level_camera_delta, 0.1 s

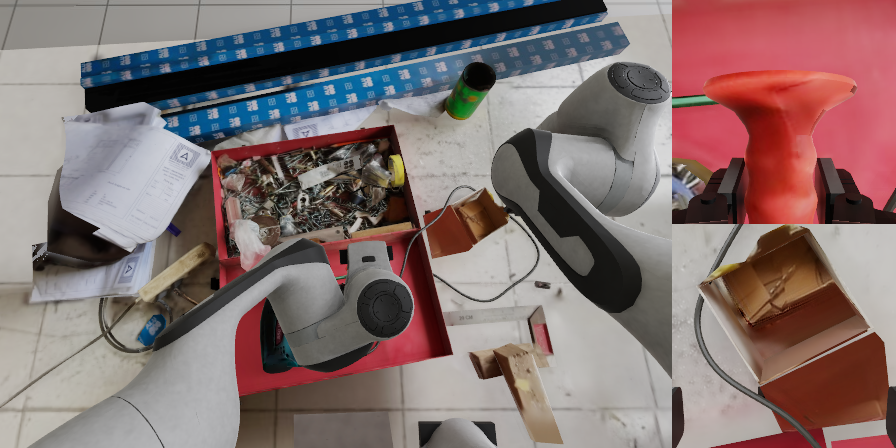R 346 675 264, 0 100 -1, -3 -1 -100, 85. L 55 761 75, -1 98 17, 100 0 8, 28. Camera 927, 0 96 27, 100 0 0

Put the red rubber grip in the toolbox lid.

R500500500500500500500 L507540465507501501472
